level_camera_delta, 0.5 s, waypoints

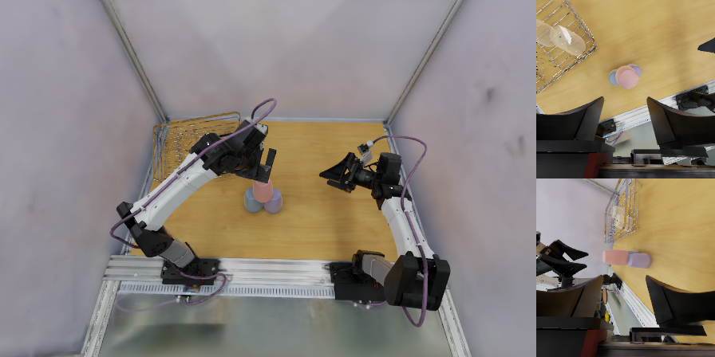R 205 719 437, -77 32 55, 47 87 16, 85. L -45 656 416, 27 82 50, 93 -9 -35, 86. Camera 945, 0 86 52, 100 0 0

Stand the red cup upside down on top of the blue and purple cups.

R500500500500500500501 L501502500499500501501
